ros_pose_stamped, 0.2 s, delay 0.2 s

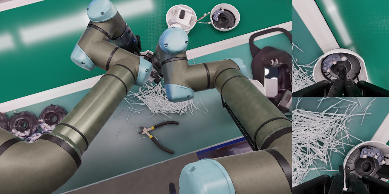R 555 -155 43, 12 11 -99, 75 64 16, 5. L 605 -103 61, -12 -32 -94, 94 -35 0, 0. Camera 194 -50 1000, 27 -5 -96, -18 -98 0
right_pose: {position: {x: 0.5549, y: -0.1545, z: 0.0426}, orientation: {x: 0.415, y: 0.906, z: 0.076, w: 0.032}}
right_gripper: {position: 0.0047}
left_pose: {position: {x: 0.6052, y: -0.1031, z: 0.0607}, orientation: {x: 0.809, y: 0.561, z: -0.143, w: 0.098}}
left_gripper: {position: 0.0000}

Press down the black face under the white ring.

right_pose: {position: {x: 0.5551, y: -0.1548, z: 0.0414}, orientation: {x: 0.415, y: 0.906, z: 0.075, w: 0.033}}
right_gripper: {position: 0.0003}
left_pose: {position: {x: 0.6062, y: -0.1029, z: 0.0627}, orientation: {x: 0.809, y: 0.561, z: -0.143, w: 0.101}}
